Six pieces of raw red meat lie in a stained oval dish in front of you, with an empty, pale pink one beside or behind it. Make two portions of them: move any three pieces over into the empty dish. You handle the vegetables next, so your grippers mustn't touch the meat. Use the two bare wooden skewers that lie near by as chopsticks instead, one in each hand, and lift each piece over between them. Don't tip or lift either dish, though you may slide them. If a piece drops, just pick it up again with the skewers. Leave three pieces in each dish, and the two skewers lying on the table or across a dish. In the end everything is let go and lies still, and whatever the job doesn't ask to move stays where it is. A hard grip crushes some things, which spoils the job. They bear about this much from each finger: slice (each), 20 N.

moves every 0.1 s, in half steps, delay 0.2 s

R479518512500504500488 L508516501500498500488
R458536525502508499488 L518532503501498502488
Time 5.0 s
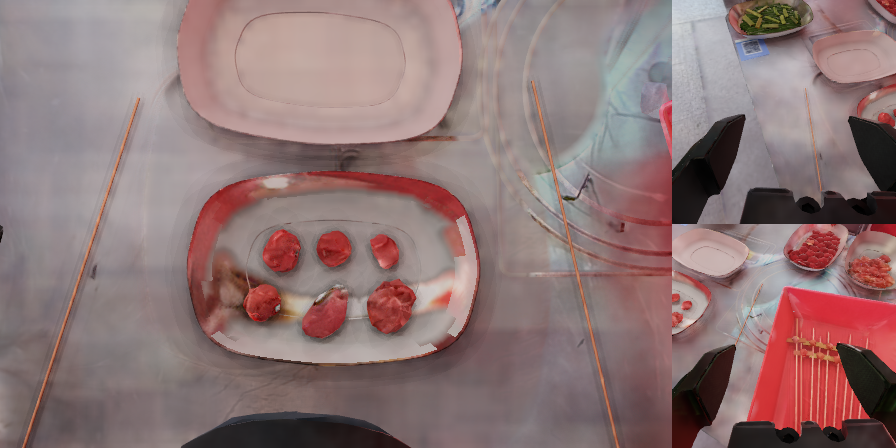C583 R585668257462560570589503545082e573650191 L430670274533559574593495463082e426668213

R451538526501508502493 L521534503503498503493
R446540530501508502486 L519534504502498506487
R443542532502510499486 L521536503502496506487
R436548536502510499492 L525542505502496506493
R454534523 L517526504502498506500e520514480
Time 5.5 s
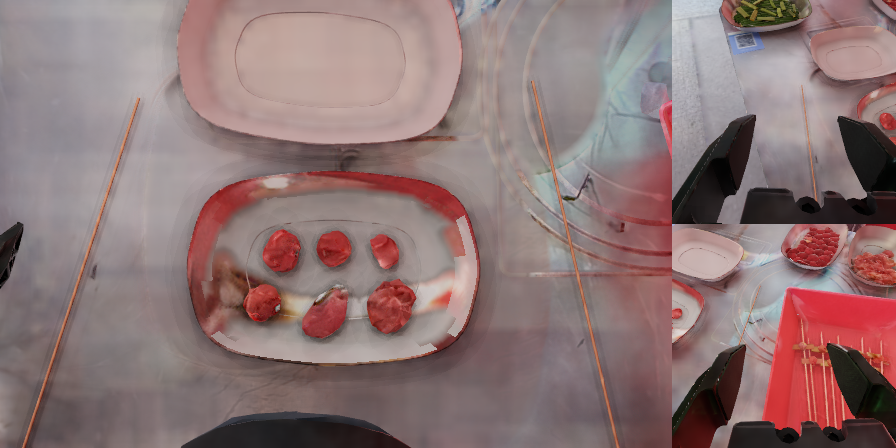C583 R577675262467559574592502539062e570656191 L434677274533558575593493464062e431674211

R454534523500506500487 L517526504504500507487e520510480
R451542526500508500487 L524530503504502505487
R436550533500510500493e476534512 L531540505505500503493
R454536523 L521526506
R451536523499504498487 L518526506502498506487
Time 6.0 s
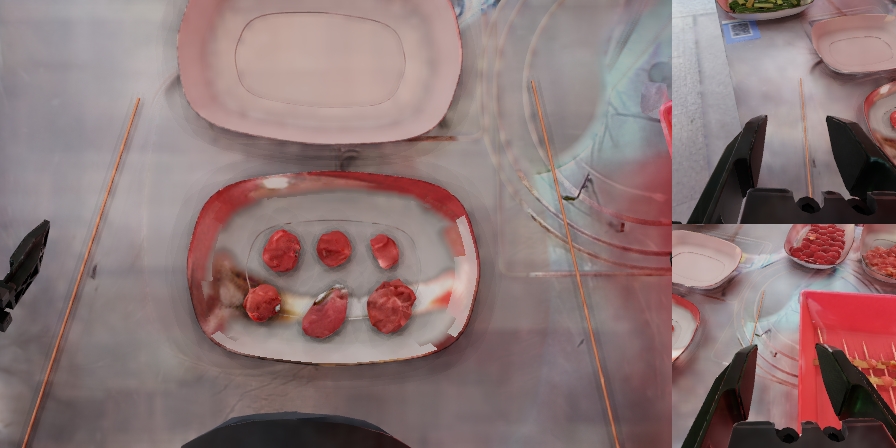C583 R568682267472558577595503533046e565663192 L437685274530558576594495467046e437678207

R448540525503506500487 L521528506502498506487
R441542529503506500492 L525534505504498505493
R453534524502506499500 L519526504504500505500
R457526520502502499487 L515522506504500505487
R463524515502502499487 L512518505503500503487
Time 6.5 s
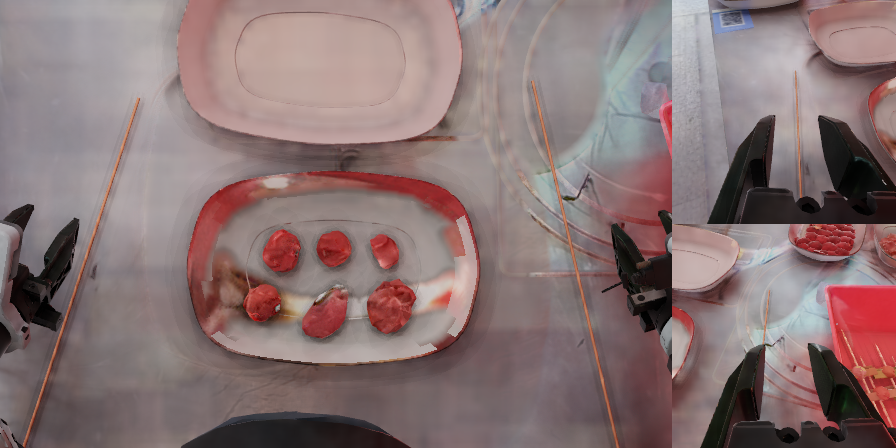C583 R557692274479558579597502525033e560669194 L443693275527558577595497469033e445681203

R466518516502502499493 L513516502503500503493
R470512515 L510512502
R473510512 L510508502
R478510508 L508506504
R478508508500500500500 L507506502
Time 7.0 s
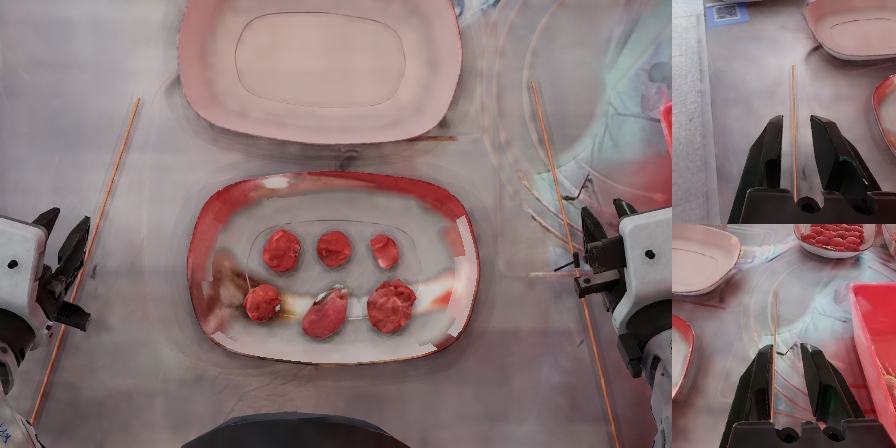C583 R552697276482558580598501521021e557673197 L445697275526557578595498470021e449682201

R479506510 L507506502
R479504510 L507506499
R478504508503498500500 L508506501501498502500
R482502507 L506504500
R484498506 L504500502
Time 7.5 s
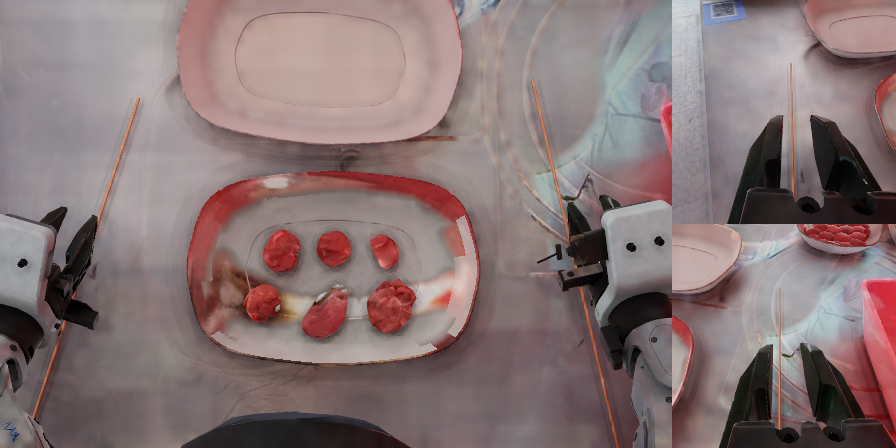C583 R550699278483558579598501520021e555674198 L446699276526557578595499469021e450682201

R487496506 L503498500
R487496506 L503498500
R488496505 L503498500
R487496503 L504498502
R490496503 L504498502
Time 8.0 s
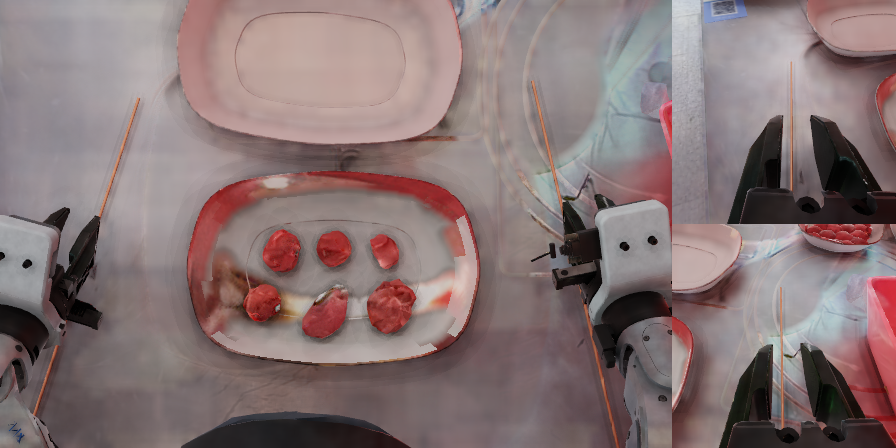C583 R549700278484558580598501519021e554674198 L446700276525557578596499471021e451682200

R493494504
R495496504
hold
hold
hold
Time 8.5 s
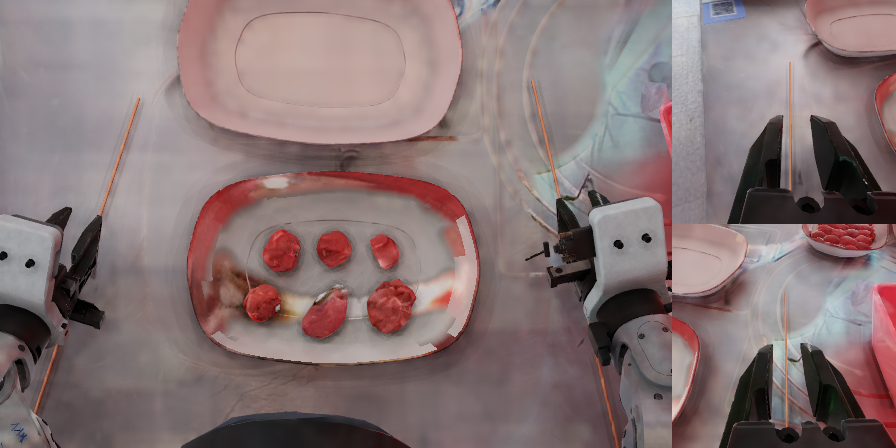C583 R548699279483557580598501521021e554675198 L447700276525557578595499470021e451682200

hold
R500526513 L502526514
R499550527502504499500 L505552527
R499550524 L505554525
R499550517 L504550520
R499552511 L503554516
R499546508 L503548510
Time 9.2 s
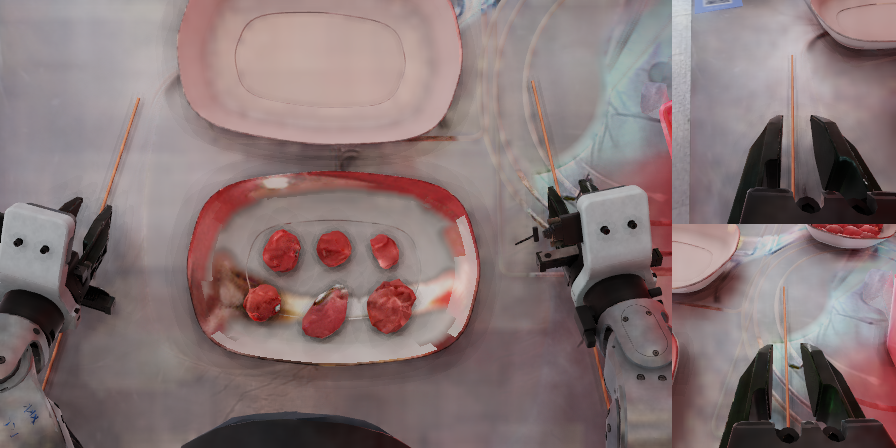C583 R547705282484557581598501519021e553676200 L447706279524557578596499471021e453683202

R498534504 L501534504
R498516501500498500491 L501516502502500499492
R498508501500498500491 L501508502502500499492
R499504498498498501495 L502506499500500497495
R499504498 L500506497
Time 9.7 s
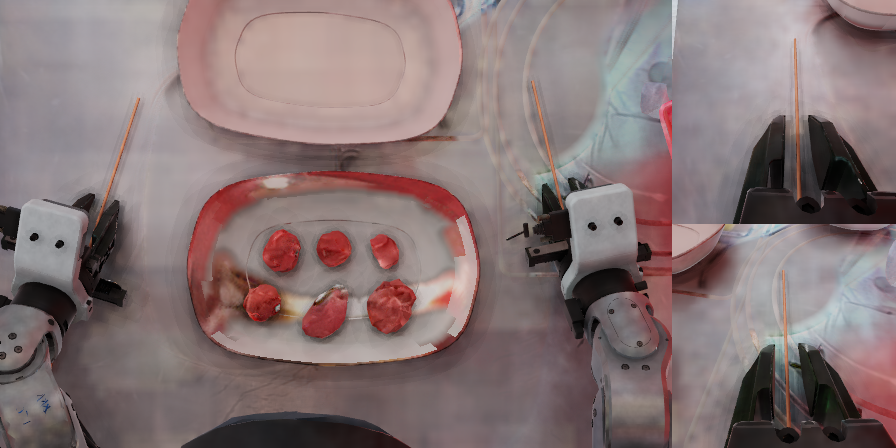C583 R548713284485556581598500519015e551677201 L447713281524557579595501470016e454683202

R499504498 L500506497
R500504497 L500506497
R500504497498500501487 L500506497496498498488
R500504497500500500487 L500506497496498498488
R500504497 L500506497
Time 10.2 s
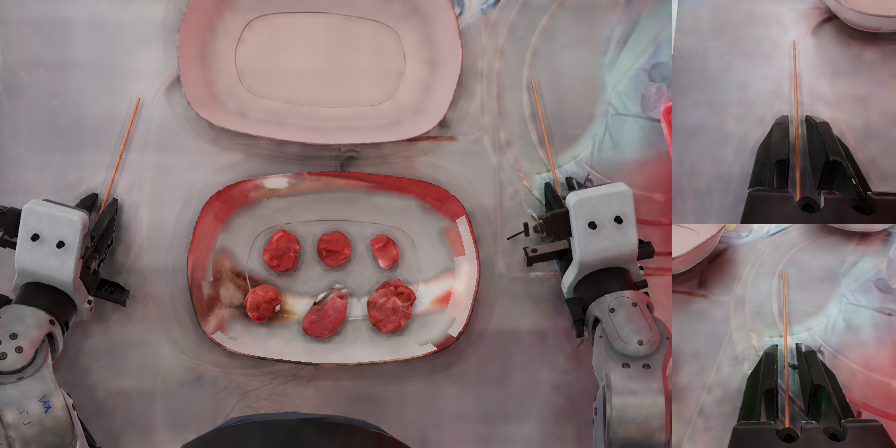C583 R547713284484556581598500519008e551677202 L447713281525556579595501470008e455683202

R500504497 L502504499
R500504497 L500504497
R499504496
R499504496
R500502497
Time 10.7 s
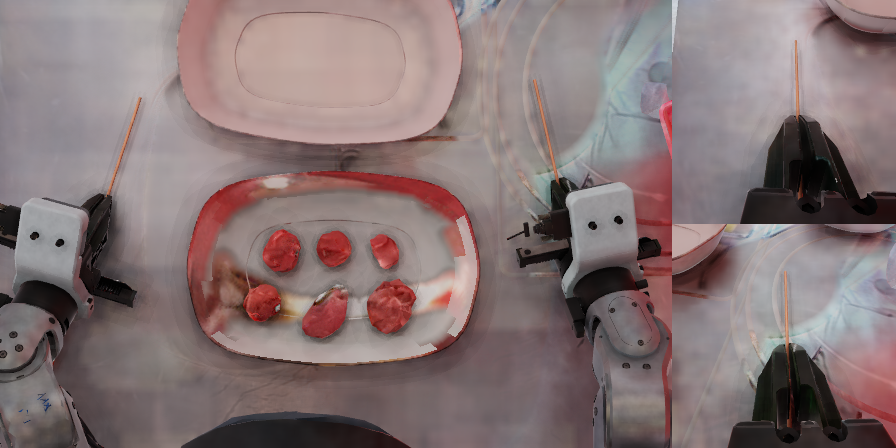C583 R547713284484556581598500519001e551677202 L447713281525556579596500470001e455684203

R500490497 L500490500
R500478497 L500478500
R492460506501492502499 L506456510504506499500
R486446517507482502499 L513438525511514501500
R468446537511472504499 L526436549517520501500
R456450550512468505499 L536444561517522499500
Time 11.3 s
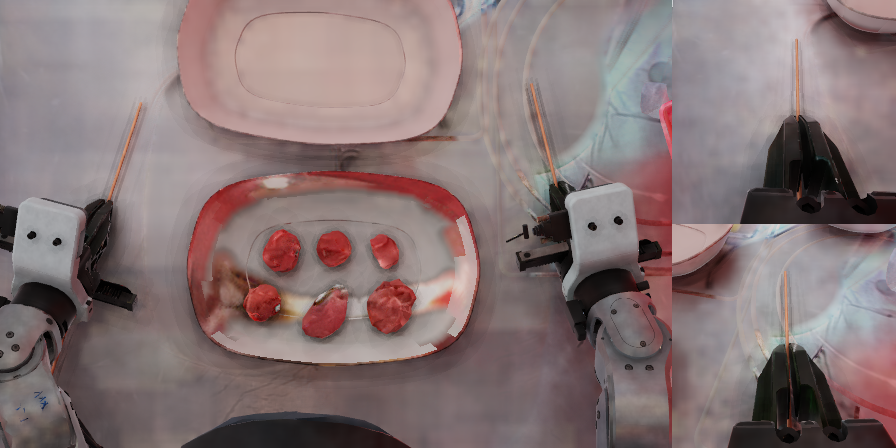C583 R547711283482558580598500522001e552677202 L448712280526559577595497470002e454684203

R467466538511476504499 L532464547512516498500
R469484531507480505499 L528482539510514499500
R470486533508480504499 L526486541510512499500
R468484540510480502499 L526484546514514501500
R475488532510484502499 L521484540513512502500
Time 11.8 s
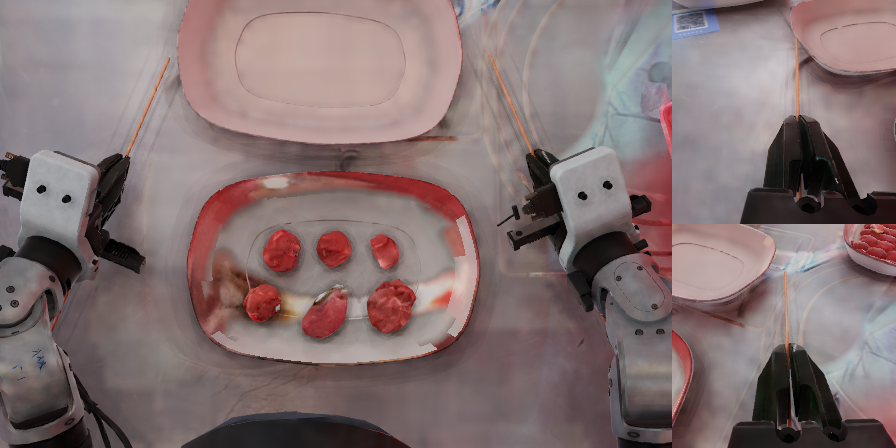C583 R540705290466554577592502539001e556676208 L454705289535554577592497460002e451684211

R479488528510486502499 L517486533513510502500
R484484524508488501499 L513484531511508501500
R485482523508490501499 L510482528511508501500
R490482522510492499499 L511480525510506502500
R491484521510494499499 L508480522511506504500
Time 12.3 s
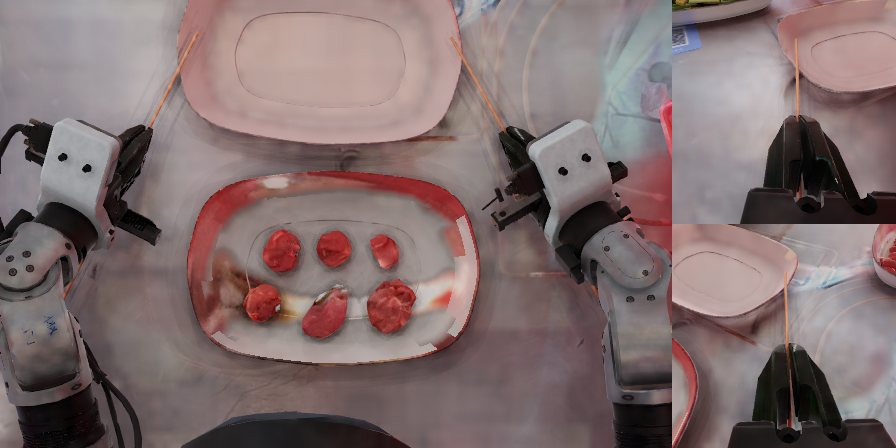C583 R534705294456551574587504549001e556676214 L458706295541551576589496455002e451685216

R491482521508494501499 L508480522513506502500
R490482522508494501499 L507482523513506502500
R490482522508494501499 L507478523513506502500
R494482518507496499499 L505478519510504502500
R496482514507496499499 L502478514510504502500
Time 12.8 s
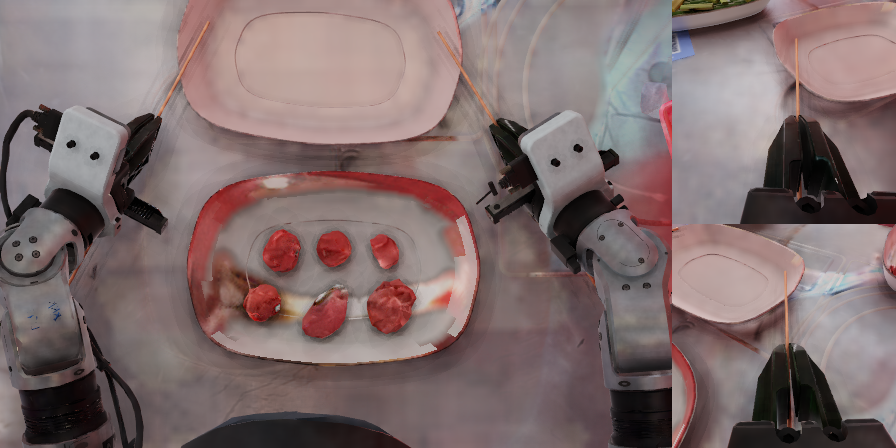C583 R533706295453550573585504552001e556676216 L460706297543550575588496453002e451684219

R498482513507498499499 L500480513510502502500
R499482514507498499499 L499480511510502502500
R500482513507498499499 L500478513510502502500
R501484510 L501482510508502501500
R501488507 L501486507507502502500
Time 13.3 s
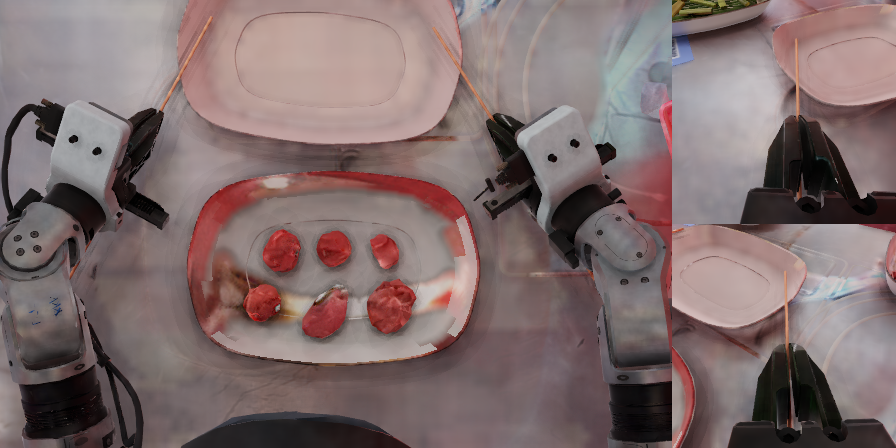C583 R532705297452549573584503554001e556676217 L460705299543550575587497451002e451684220

R502492506 L498492504
R501494504 L498496501
R501496502
hold
hold
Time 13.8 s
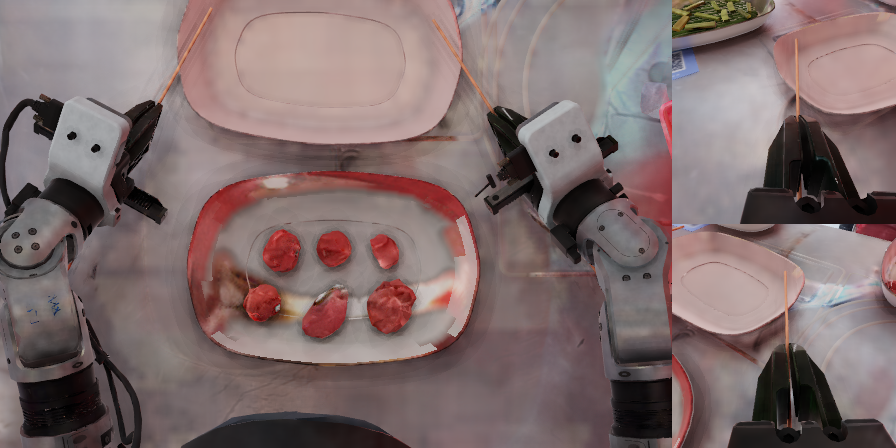C583 R532704298452548573584502554001e556676218 L460704300544547576587500451002e451684220

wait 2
R500508500 L498510501
R500516500501498502499 L500518503497500500500
R500518500 L498522501
R499516498 L500518500
R496510498 L502510499
R496508498 L502506499
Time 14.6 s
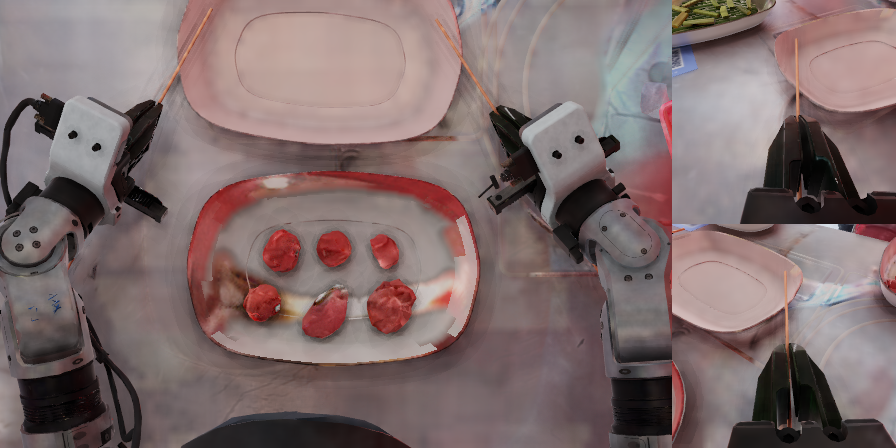C583 R533705298451547574584501555001e556676218 L460705300544548576587500450002e451684220

R496510498500500500514 L502508499499500498514
R494512500500500500506 L502512499499500498506
R494516500 L502516499500500497500
R496520498496500498500 L503518500
R496516498 L503516497500498497505
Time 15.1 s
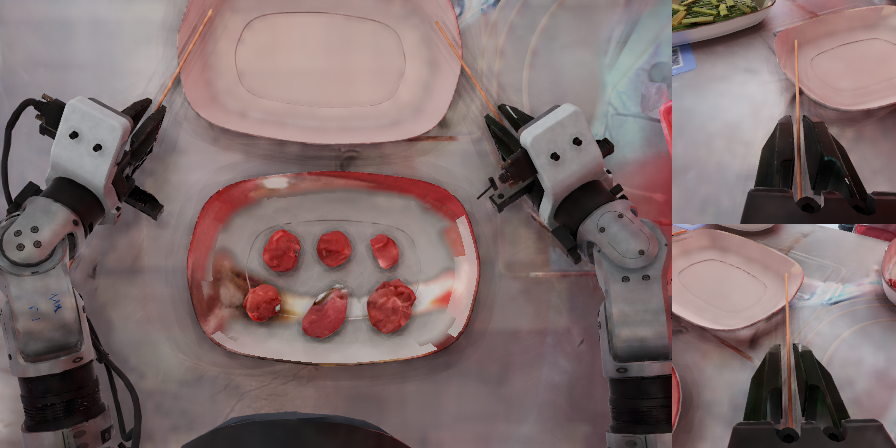C583 R532706298451546574584501555009e556676218 L460706300544547576587500450009e451684220

R496510498 L502514496499498498505
R496506498500500500496 L502508496499500498495
R494504500 L500508497499500498494
R494504500 L502508496
R496506498 L500508497
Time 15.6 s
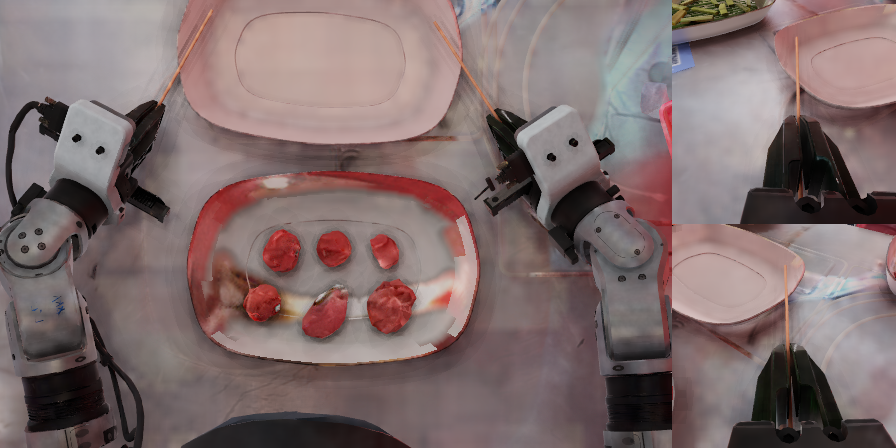C583 R532708298451547574584501555002e555676218 L460707301544546577587500450002e451684220

R496504498 L502508496
R497492497 L502496496
R499480498 L502482496
R496474485496490493499 L500476484491506505499
R495474473496482485499 L501472476489514512499
